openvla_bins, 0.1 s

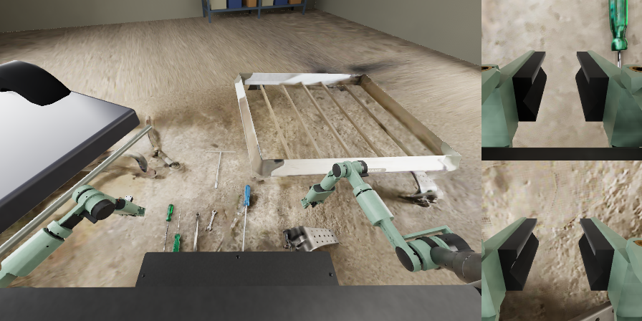R 344 225 982, -4 57 82, 98 -12 13, 31. L -459 238 872, -1 42 91, 100 0 1, 22. Base. Camera 957, 1 -67 -74

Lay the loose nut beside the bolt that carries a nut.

150 127 130 127 130 129 113 128 128 128 128 128 128 81 128 128 128
